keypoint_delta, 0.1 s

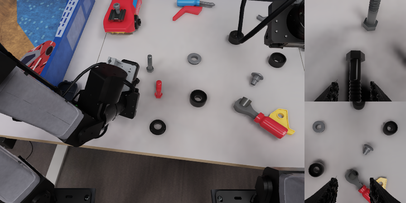R 236 334 350, 2 86 50, 100 0 -4, 36. L -66 540 374, 27 61 74, 94 0 -34, 35. Camera 555, -1 85 53, 100 1 0

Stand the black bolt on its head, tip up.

R500500500504500500495500500 L500500500504501499496501502
